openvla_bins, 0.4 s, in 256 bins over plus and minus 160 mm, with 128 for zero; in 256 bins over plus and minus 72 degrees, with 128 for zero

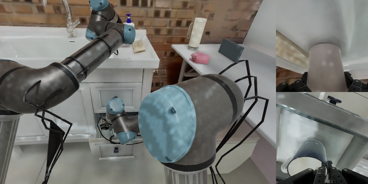R -163 218 877, -22 52 83, -90 21 -38, 8. L -93 -361 902, 24 5 97, -94 -23 24, 79. Camera 897, 5 -82 -58

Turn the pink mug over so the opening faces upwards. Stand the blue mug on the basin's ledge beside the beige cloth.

141 77 58 128 128 128 0 93 130 61 119 139 97 113
